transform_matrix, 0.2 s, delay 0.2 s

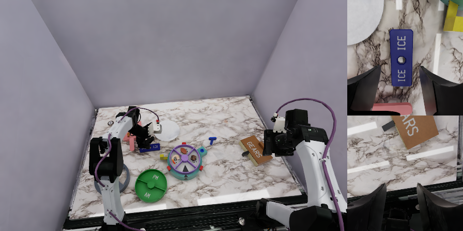R 218 -371 208, 42 -8 -91, -17 -98 1, 48. L 414 182 69, 2 -57 -82, -100 -4 1, 61. Camera -100 73 882, 65 -4 -76, -9 -100 -2
right matrix: 0.892 -0.173 0.417 0.218 -0.154 -0.985 -0.080 -0.371 0.424 0.007 -0.906 0.208; gripper: 0.048
left matrix: 0.035 -0.999 0.015 0.414 -0.822 -0.037 -0.568 0.182 0.568 0.007 -0.823 0.069; gripper: 0.061

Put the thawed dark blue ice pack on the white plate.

right matrix: 0.893 -0.173 0.416 0.218 -0.154 -0.985 -0.079 -0.371 0.423 0.007 -0.906 0.208; gripper: 0.049
left matrix: 0.027 -0.999 0.026 0.415 -0.827 -0.037 -0.561 0.183 0.562 -0.006 -0.827 0.034
